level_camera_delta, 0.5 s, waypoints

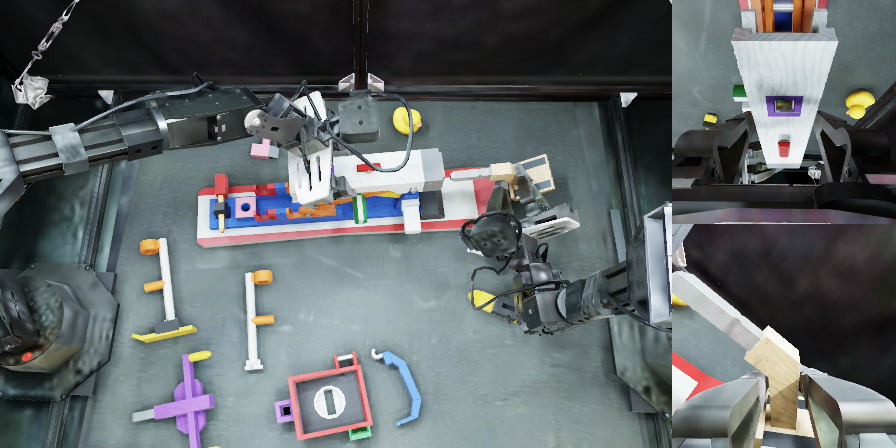R 231 763 357, -8 1 100, 73 -68 7, 19. L -13 725 344, 53 85 3, -8 1 100, 51. Camera 849, -4 94 35, 100 4 0

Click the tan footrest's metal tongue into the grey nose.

R492497502501501502481 L500500500500500500459
